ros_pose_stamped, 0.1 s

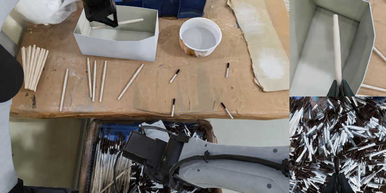R 128 -26 -47, 16 4 -99, 46 -89 4, 4. L 450 118 136, 7 -33 -94, -95 -30 4, 6. Camera 59 10 553, 39 4 -92, 4 -100 -2
right_pose: {position: {x: 0.1278, y: -0.0265, z: -0.0474}, orientation: {x: -0.968, y: -0.237, z: -0.084, w: 0.002}}
right_gripper: {position: 0.0042}
left_pose: {position: {x: 0.4496, y: 0.1184, z: 0.1357}, orientation: {x: 0.795, y: -0.582, z: 0.126, w: 0.115}}
left_gripper: {position: 0.0057}

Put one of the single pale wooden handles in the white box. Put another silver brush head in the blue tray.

right_pose: {position: {x: 0.1216, y: 0.0092, z: -0.0650}, orientation: {x: -0.966, y: -0.239, z: -0.101, w: 0.017}}
right_gripper: {position: 0.0000}
left_pose: {position: {x: 0.4738, y: 0.1200, z: 0.1172}, orientation: {x: 0.771, y: -0.607, z: 0.143, w: 0.131}}
left_gripper: {position: 0.0000}
